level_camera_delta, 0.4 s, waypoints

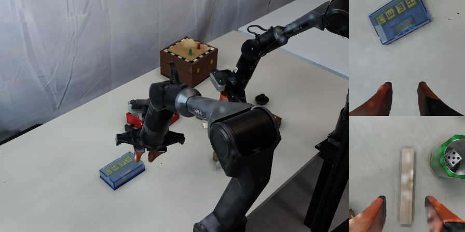R 159 804 1031, -32 94 -8, -25 0 97, 36. L -77 713 722, -28 95 14, 93 23 27, 25. Camera 870, 0 63 78, 100 0 0

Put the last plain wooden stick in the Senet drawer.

R492555496499501500499 L500500500500500500499
